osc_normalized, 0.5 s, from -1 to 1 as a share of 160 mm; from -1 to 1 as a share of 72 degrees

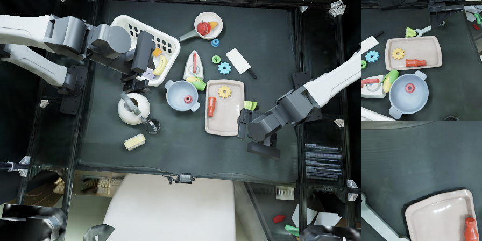R -134 -205 108, -16 26 -95, 23 95 22, 74. L -43 125 257, -9 -74 -67, -99 11 1, 73. Camera -305 21 937, 20 1 -98, 3 -100 -1

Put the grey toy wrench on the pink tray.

[-0.009, -0.261, -0.255, -0.120, -0.128, 0.352, -1.00, 0.000, 0.000, 0.000, 0.000, 0.000, 0.000, -0.97]
